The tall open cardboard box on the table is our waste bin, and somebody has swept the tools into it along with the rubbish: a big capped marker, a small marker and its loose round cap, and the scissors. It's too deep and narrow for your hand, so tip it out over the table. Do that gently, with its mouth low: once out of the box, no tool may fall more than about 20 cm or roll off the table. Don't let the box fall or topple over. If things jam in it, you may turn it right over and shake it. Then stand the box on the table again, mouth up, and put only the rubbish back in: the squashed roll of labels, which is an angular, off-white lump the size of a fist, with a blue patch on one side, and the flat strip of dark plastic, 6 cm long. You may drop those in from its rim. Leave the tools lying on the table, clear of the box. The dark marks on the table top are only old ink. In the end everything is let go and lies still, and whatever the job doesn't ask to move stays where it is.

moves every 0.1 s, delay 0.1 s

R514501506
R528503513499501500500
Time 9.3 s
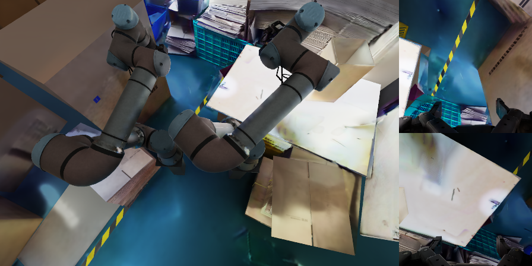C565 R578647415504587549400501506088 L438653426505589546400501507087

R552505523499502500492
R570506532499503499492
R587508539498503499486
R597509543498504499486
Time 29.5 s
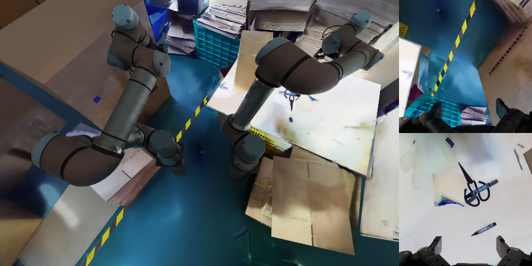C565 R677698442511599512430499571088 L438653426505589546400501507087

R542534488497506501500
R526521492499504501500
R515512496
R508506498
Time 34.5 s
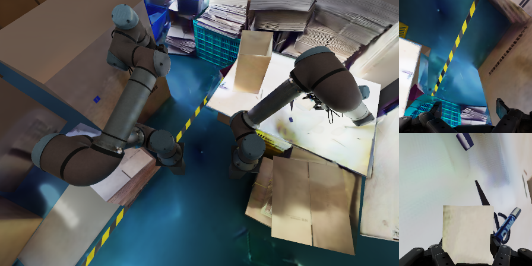C565 R671749421458582539440443556067 L438653426505589546400501507087

R499498498
R500498498
R500499499
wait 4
R499484501
R498469501
R490444505498498498490
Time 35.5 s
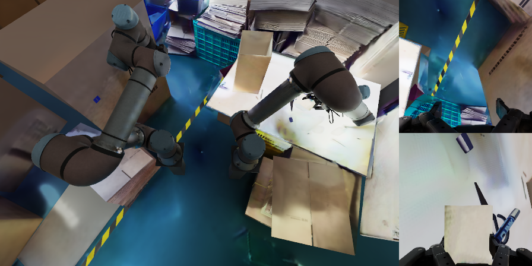C565 R670747421458582539440443555065 L438653426505589546400501507087

R483422509498496495490
R473407514496493493490
R465398517496491491490
R460393519495489490490
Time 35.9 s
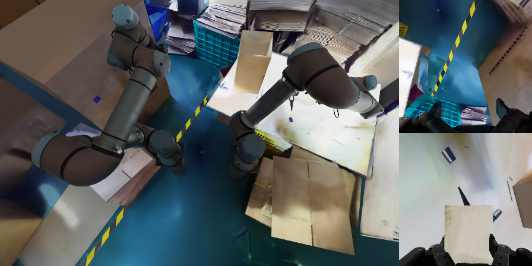C565 R666728423460584535435446554065 L438653426505589546400501507087

R457391521495489489490
R455390521495488488490
R454389522495488488490
R453389522495488488490
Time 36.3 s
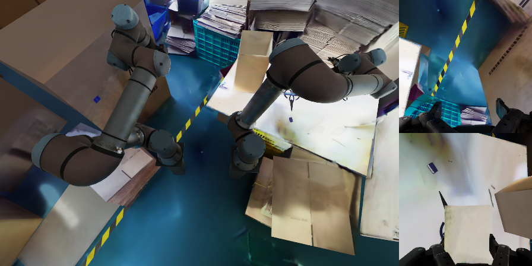C565 R656702428464589528426455550065 L438653426505589546400501507087

R453389522494488488490
R452389522494488488490
R452390522494488488490
R443397526494487487490
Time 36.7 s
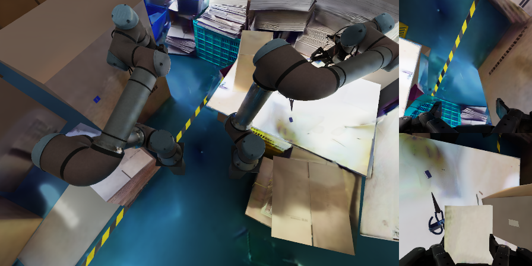C565 R645676433471594520417465544065 L438653426505589546400501507087

R435405530494487487490
R421425537494487487490
R410443542494487487490
R402464546495487487490
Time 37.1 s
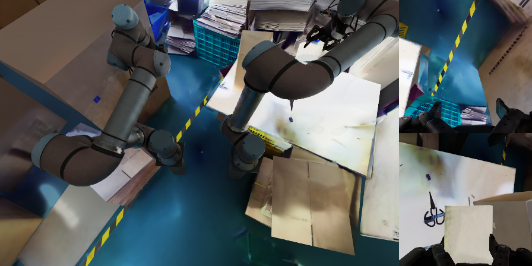C565 R629655441479597512410476536065 L438653426505589546400501507087

R396479549495487487490
R393490550495487488490
R392495552495488488490
R394498551495488488490
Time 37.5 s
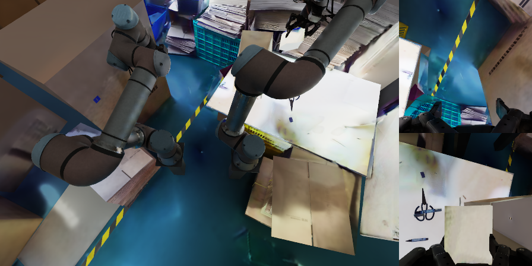C565 R604650453489599506404487527065 L438653426505589546400501507087

R397501550495489489490
R413501542496490490490
R428502535497492492490
R451501524498495495490
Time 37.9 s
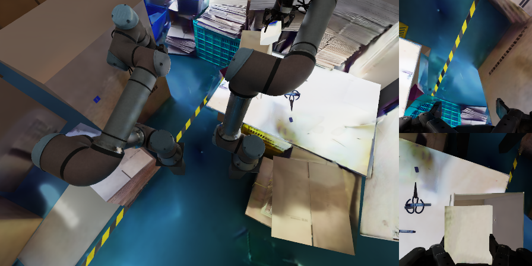C565 R582650464497600501402497518065 L438653426505589546400501507087

R470501515499497497490
R483501508
R492501505
R496501503
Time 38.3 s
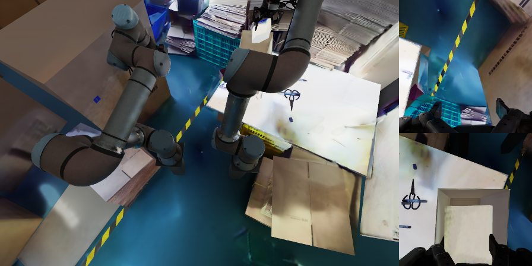C565 R575650468500600500401500516065 L438653426505589546400501507087

R498501502
R499501502
hold
hold
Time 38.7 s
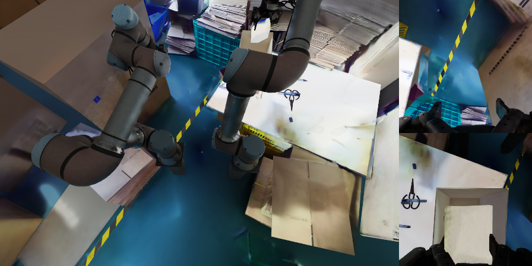C565 R574650468500600500401500516065 L438653426505589546400501507087

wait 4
R499515500
R498531500
R496551500
R495566501
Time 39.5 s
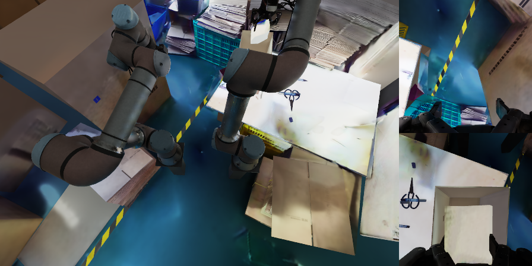C565 R574654469500600500401500516065 L438653426505589546400501507087

R494568501
R494566501
R495548500500500500523
R497531499500500500523
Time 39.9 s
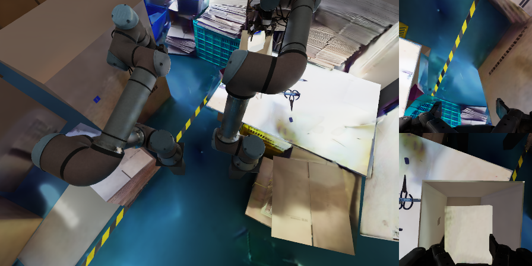C565 R573670469500600500401500516065 L438653426505589546400501507087

R498517499500500500523
R498508499500500500523
R499503499500500500520
R499500499
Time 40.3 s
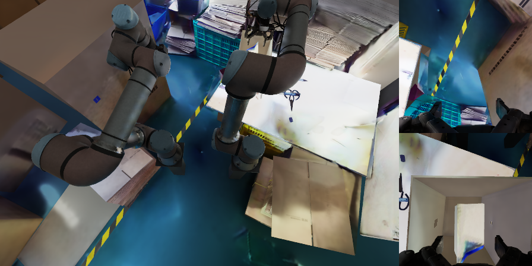C565 R573674469500600500401500516088 L438653426505589546400501507087

R499486499
R499471499
R507450497500502500500
R515433496500505500500
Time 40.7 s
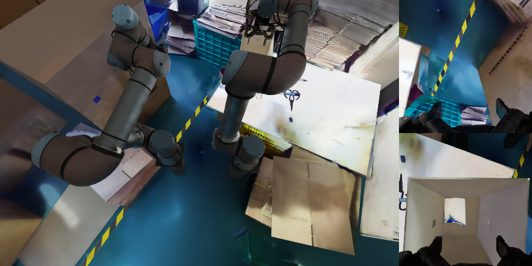C565 R572671469500600500401500516087 L438653426505589546400501507087

R541443488500513500485
R565459482500521500485
R585478475499528500472
R597490471500533500472
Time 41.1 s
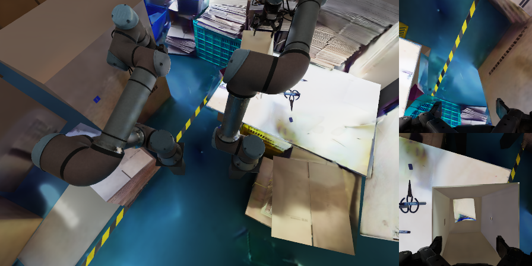C565 R583658466500600500404500527076 L438653426505589546400501507087

R603501469500535500473
R605510469500537500477
R603525469500538500479
R601536470500539500482
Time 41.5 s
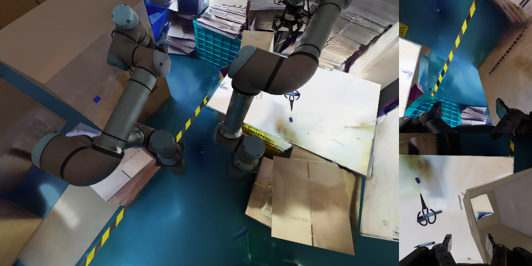C565 R607659459500600500416500554052 L438653426505589546400501507087

R593551472500539500486
R587564474500539500488
R579575476500538500491
R574582478500538500493
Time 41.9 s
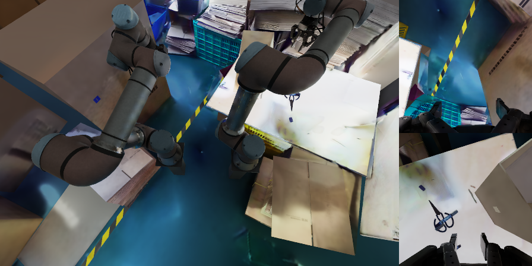C565 R629671452500600500438500578039 L438653426505589546400501507087

R570587479500537501488
R568589479499537501490
R567591479499537501492
R566591479499537500492
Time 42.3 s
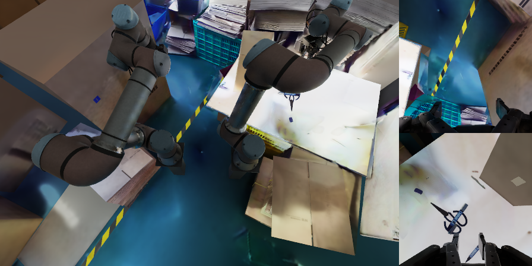C565 R646692448500600500464500593029 L438653426505589546400501507087

R564593480500535500500
R562594481500534500500
R553594483500529500500
R545594485500525500500
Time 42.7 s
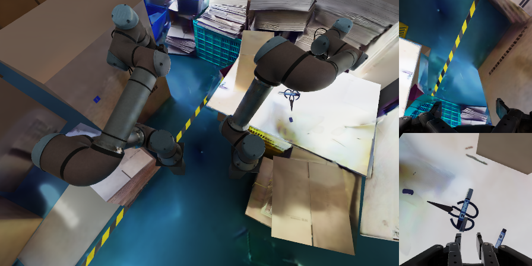C565 R661714443500600500493500600027 L438653426505589546400501507087

R531581489500518500500
R520568493500512500500
R511546496500507501500
R506529498500504501500
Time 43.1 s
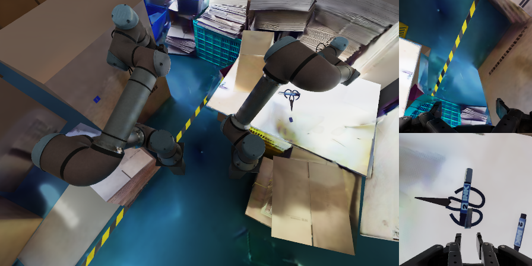C565 R668733441500600500507500600027 L438653426505589546400501507087

R503516498
R502508499
R501504499
R501502499
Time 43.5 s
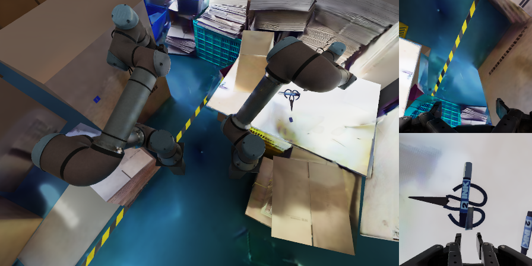C565 R669736440500600500509500600027 L438653426505589546400501507087

hold
hold
hold
hold
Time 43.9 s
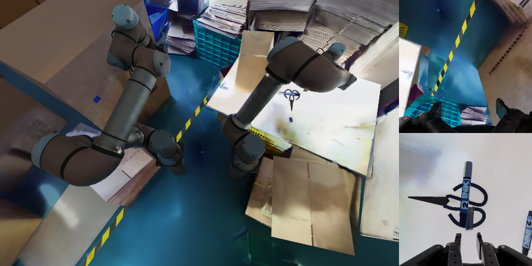C565 R669737440499600500509500600027 L438653426505589546400501507087

hold
R501511501500502500500
R502522502500505499500
R502533502500505499500
R501542501500504499500
R500538501
R499532501
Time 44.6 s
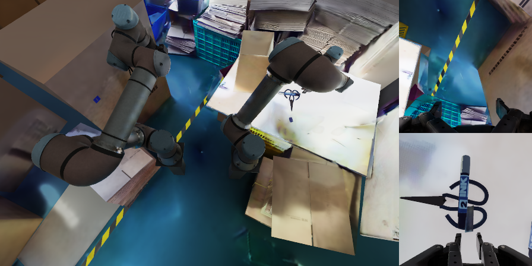C565 R670745440500600500513500599027 L438653426505589546400501507087

R499524501
R499517500
R499512500
R499508500
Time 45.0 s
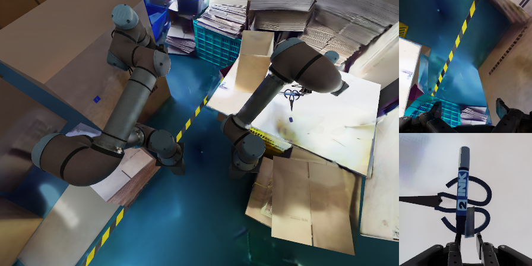C565 R670750440500600500513500599027 L438653426505589546400501507087

R499505500500500500473
R499503500500500500473
R499502500500500500473
hold
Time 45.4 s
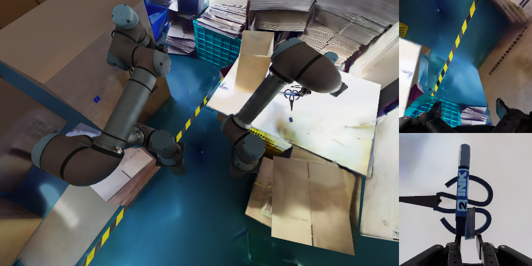C565 R670751440500600500513500599016 L438653426505589546400501507087

R499501500500500500484
R499501500500500500484
R499501500500500501484
hold
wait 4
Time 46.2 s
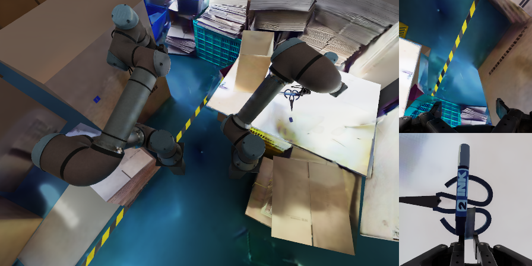C565 R670751441500600500514500599016 L438653426505589546400501507087

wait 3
R499486500
R498472500
R488448503
R479426507
R465413511
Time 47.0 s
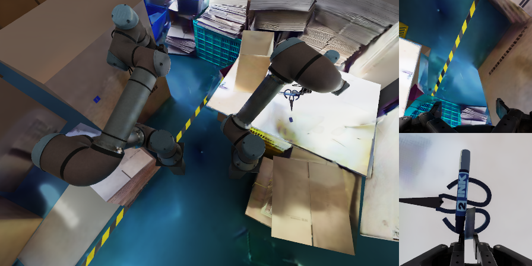C565 R668744441499600500514500599016 L438653426505589546400501507087

R455405514
R447402516
R443400516
R441399517
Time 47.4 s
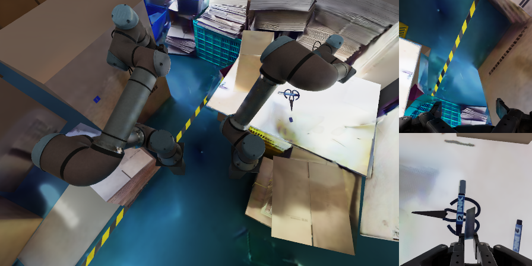C565 R657722444499600500514500599016 L438653426505589546400501507087

R439399516
R439399516
R438399516
R438399516
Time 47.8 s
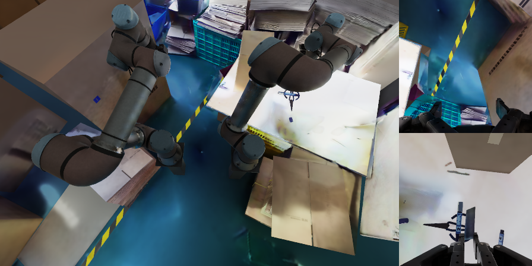C565 R643699449499600500514500599016 L438653426505589546400501507087

R438399516
R433403518
R428408519
R418421522
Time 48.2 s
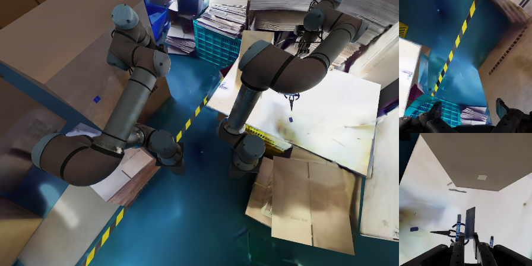C565 R628676453499600500514500599016 L438653426505589546400501507087

R409433524
R401452526
R395466527
R391479528
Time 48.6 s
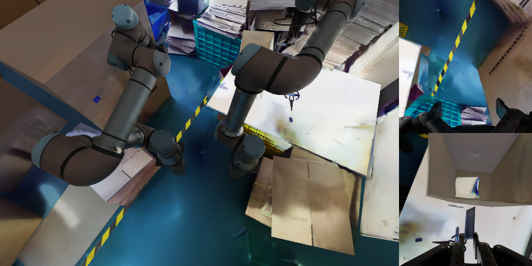C565 R607662460499600500514500599016 L438653426505589546400501507087

R389488529
R401510525
R415531522
R440542515
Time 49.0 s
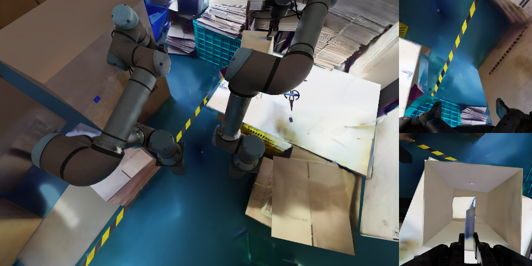C565 R582661467500600500514500599016 L438653426505589546400501507087

R462546509
R479535504
R489523502
R495512501
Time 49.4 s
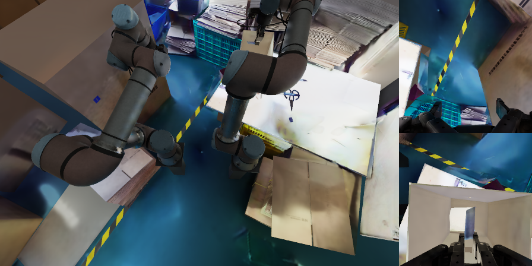C565 R573671469499600500514500599016 L438653426505589546400501507087

R497505500
R499502500
hold
hold
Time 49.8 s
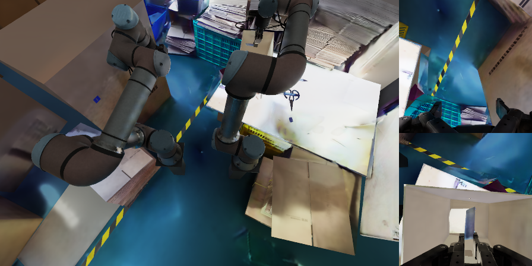C565 R572672469499600500514500599016 L438653426505589546400501507087

hold
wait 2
R500499500500499500524
R500499500500499499524
R500498500500499499524
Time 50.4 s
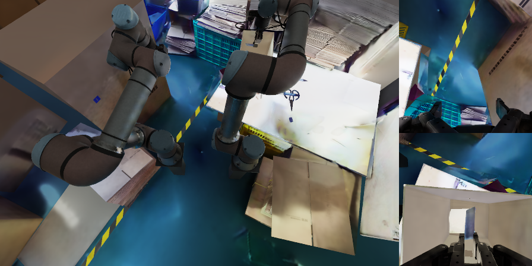C565 R572673469499600500513500599016 L438653426505589546400501507087

R500498500500500499524
R500485500500500500533
R500473500500500500517
R500455500500500500537
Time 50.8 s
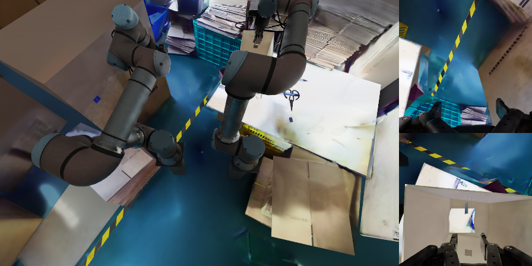C565 R572671469500600500513500599040 L438653426505589546400501507087

R500442500500500500537
R500443500499500500536
R500448500499500500532
R500463500499500500520
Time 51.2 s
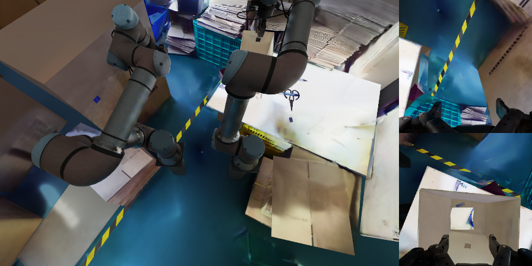C565 R572657469500600500513500599078 L438653426505589546400501507087

R500477500500501500510
R500489500
R500496500
hold
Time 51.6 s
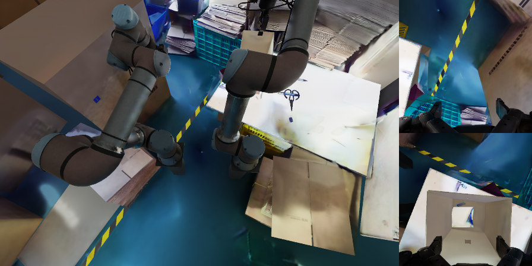C565 R572651469500600500513500599087 L438653426505589546400501507087

hold
hold
R513502496500500501494
R526504491500500501494
R550507483500500501483
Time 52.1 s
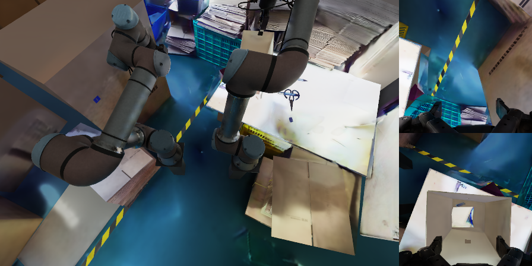C565 R573652469500600500513500599087 L438653426505589546400501507087

R568510475500500500483
R584512469500501500476
R595513465500501500477
R599519463500501500475
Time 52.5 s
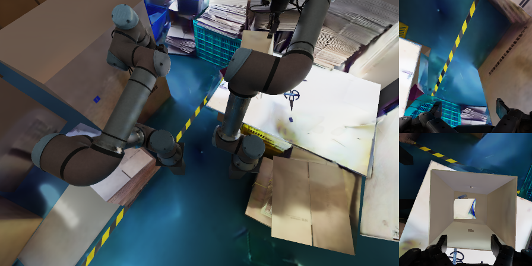C565 R590654463500600500514500599070 L438653426505589546400501507087

R601525462500501500478
R596540464500501500480
R591552465500501500483
R579568469500501500483
